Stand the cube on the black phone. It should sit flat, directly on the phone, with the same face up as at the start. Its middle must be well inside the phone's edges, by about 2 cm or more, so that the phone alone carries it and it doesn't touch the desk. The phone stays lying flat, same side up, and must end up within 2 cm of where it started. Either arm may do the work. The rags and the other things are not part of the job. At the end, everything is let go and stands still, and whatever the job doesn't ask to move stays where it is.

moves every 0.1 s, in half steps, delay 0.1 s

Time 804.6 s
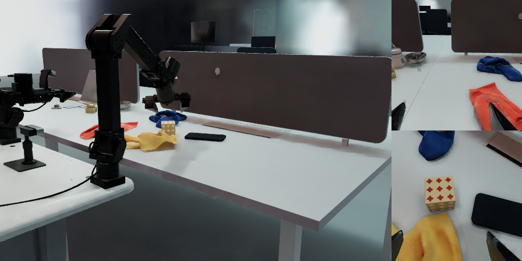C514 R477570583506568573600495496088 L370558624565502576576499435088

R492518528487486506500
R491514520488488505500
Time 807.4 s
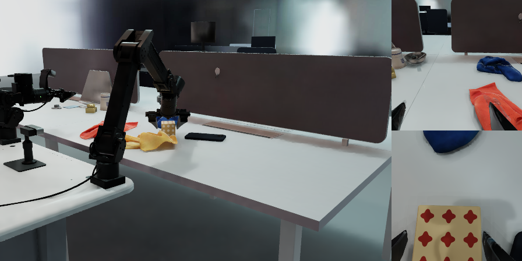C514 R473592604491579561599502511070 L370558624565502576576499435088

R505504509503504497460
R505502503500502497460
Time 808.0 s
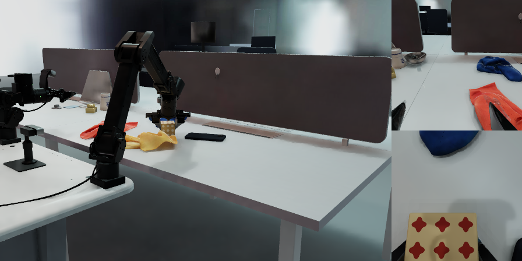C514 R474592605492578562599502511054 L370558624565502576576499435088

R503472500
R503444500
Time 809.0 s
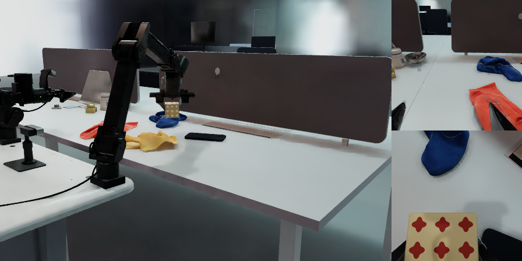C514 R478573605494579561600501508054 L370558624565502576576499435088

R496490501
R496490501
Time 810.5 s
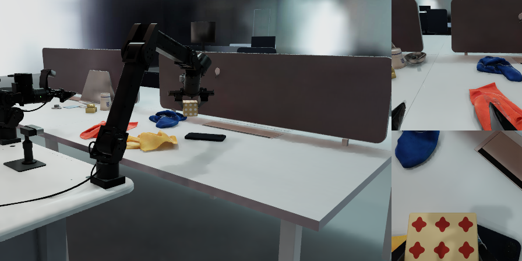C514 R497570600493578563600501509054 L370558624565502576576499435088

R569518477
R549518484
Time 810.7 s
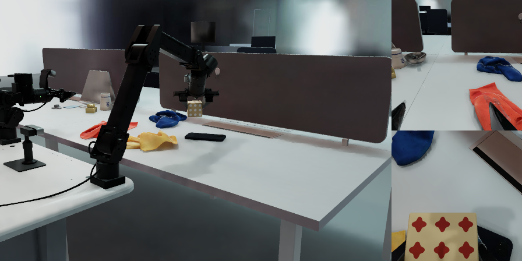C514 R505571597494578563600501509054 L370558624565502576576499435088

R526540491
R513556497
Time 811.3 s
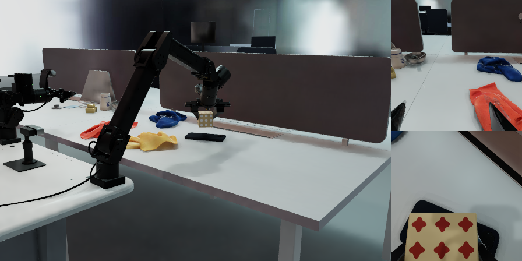C514 R512581595493578562600501509054 L370558624565502576576499435088

R498534501
R497534500
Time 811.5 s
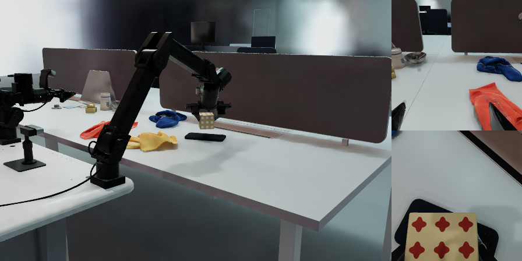C514 R512582595493578562600501509054 L370558624565502576576499435088

R497530500
R497528500
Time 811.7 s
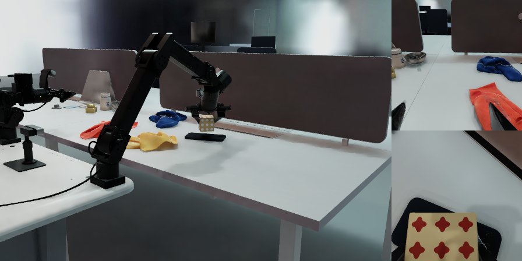C514 R512585595493578562600501509054 L370558624565502576576499435088

R496528501
R496530501
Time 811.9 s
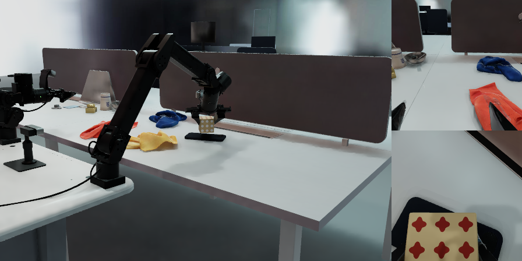C514 R512586595493578562600501509054 L370558624565502576576499435088

R497524500
R497518500
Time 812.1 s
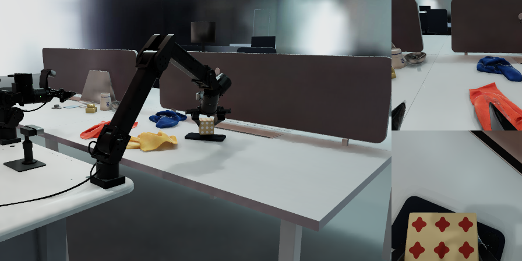C514 R512587595493578562600501509054 L370558624565502576576499435088

R497514500
R496514498
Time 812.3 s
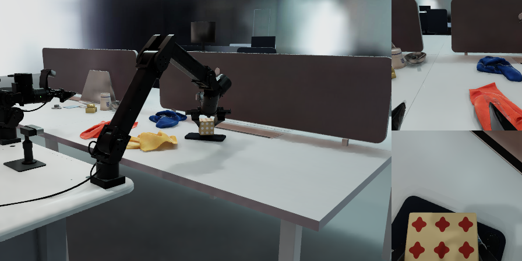C514 R512587595493578562600501509054 L370558624565502576576499435088

R496514498
R496510498
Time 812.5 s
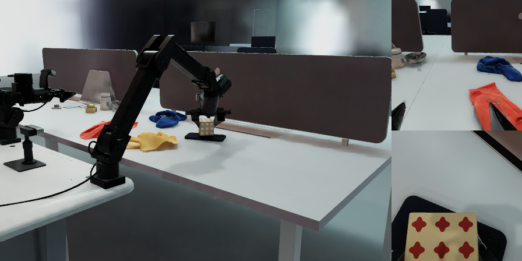C514 R512588595493578562600502509054 L370558624565502576576499435088

R499506498
R500502500
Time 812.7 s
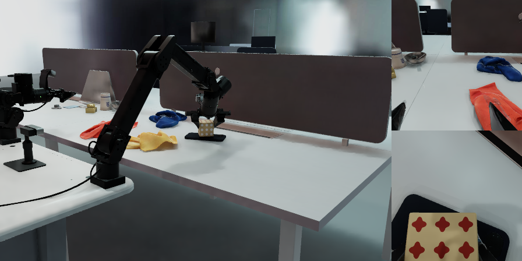C514 R511589595492578562600502509054 L370558624565502576576499435088

hold
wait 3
R500498500500500500535
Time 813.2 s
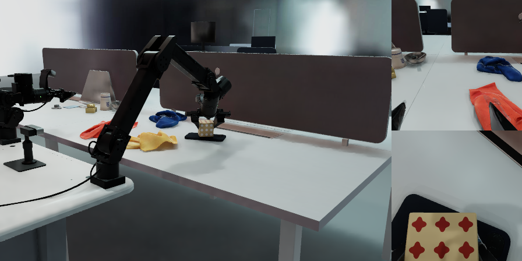C514 R511589595492578562600502510054 L370558624565502576576499435088

R500498500500500500535
R501482494499500498528
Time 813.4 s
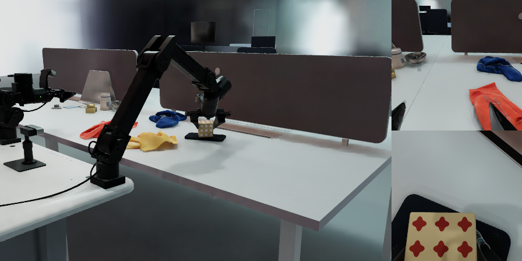C514 R511589595492578562599503510079 L370558624565502576576499435088

R502468490499500498508
R503436472
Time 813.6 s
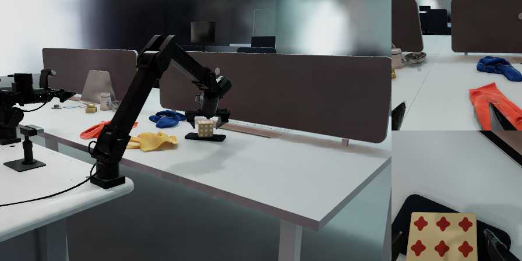C514 R511587595491578562599503510087 L370558624565502576576499435088

R506410457
R506420457
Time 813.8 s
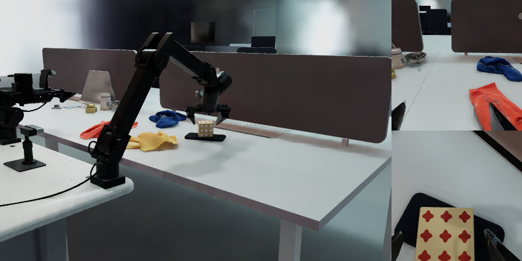C514 R512582592492578562599502510087 L370558624565502576576499435088

R501446463
R497482477
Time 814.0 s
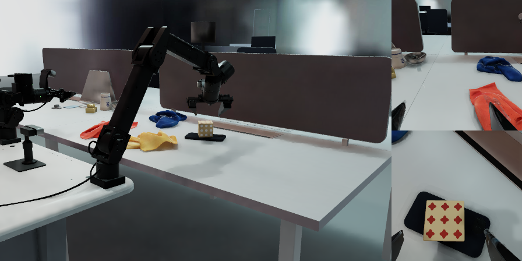C514 R513573588493578563600502510087 L370558624565502576576499435088

R495494488
R498496494
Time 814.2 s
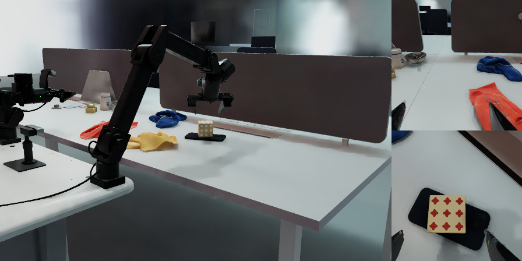C514 R513573587492578562599502510087 L370558624565502576576499435088

R497496497
R497496497
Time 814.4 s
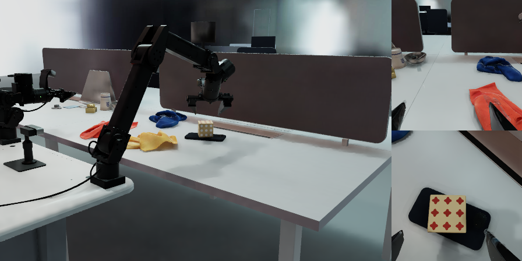C514 R513573587492578562599502510087 L370558624565502576576499435088

R497496497
R499496498
hold
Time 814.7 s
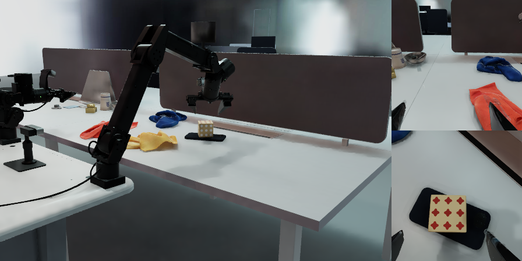C514 R512572587492578562599502510087 L370558624565502576576499435088

hold
hold
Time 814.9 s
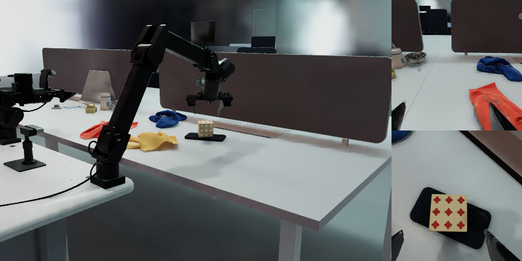C514 R512572587492578562599502510087 L370558624565502576576499435088

hold
hold
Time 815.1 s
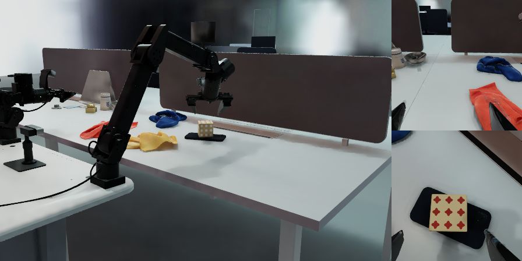C514 R512572587492578562599502510087 L370558624565502576576499435088

hold
hold
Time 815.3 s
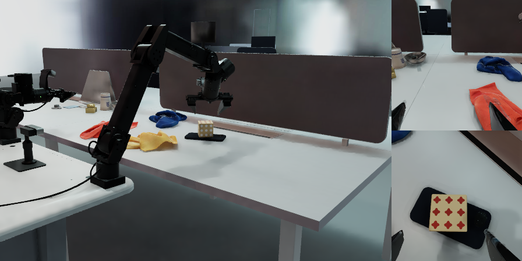C514 R512572587492578562599502510087 L370558624565502576576499435088

hold
hold
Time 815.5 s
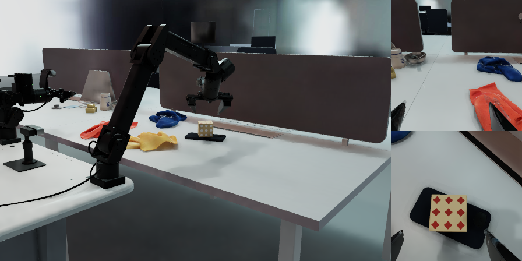C514 R512572587492578562599502510087 L370558624565502576576499435088

hold
hold
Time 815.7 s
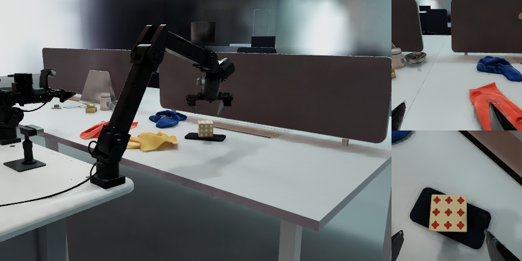C514 R512572587492578562599502510087 L370558624565502576576499435088

hold
hold
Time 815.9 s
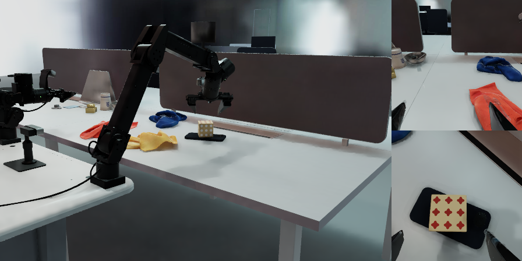C514 R512572587492578562599502510087 L370558624565502576576499435088

hold
hold
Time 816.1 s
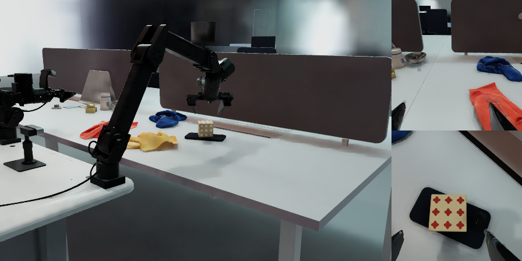C514 R512572587492578562599502510087 L370558624565502576576499435088

done
